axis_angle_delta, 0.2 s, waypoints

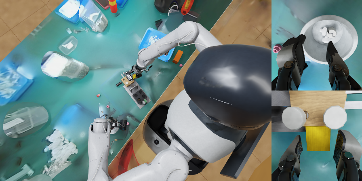R 445 -67 44, 10 40 -91, 97 -24 0, 53. L 321 315 89, -7 -17 -98, -56 82 -10, 31. Camera 215 203 1179, 12 -16 -98, -77 -63 1

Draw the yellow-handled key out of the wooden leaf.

right position: 0.0 0.1 -0.2; rotation: 0.65 0.11 0.75 0.2; gripper: 5.1
left position: 3.8 -4.7 1.1; rotation: -0.69 0.20 0.69 8.7; gripper: 3.1
